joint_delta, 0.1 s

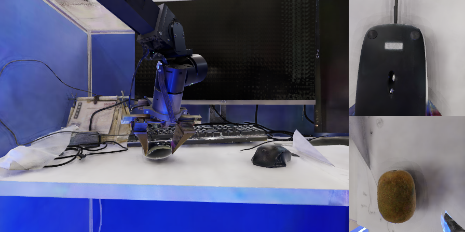R joints -31 111 86 -61 -30 -26, 365 -424 80, 28 39 -87, -1 -91 -41, 87. L joints -39 140 123 -57 -23 -54, 456 21 25, 40 16 -91, 33 -94 -2, 58. Camera -29 -10 120, 100 0 -4, 0 -100 1

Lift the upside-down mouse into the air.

R491494519464496485501 L502501497505509505481
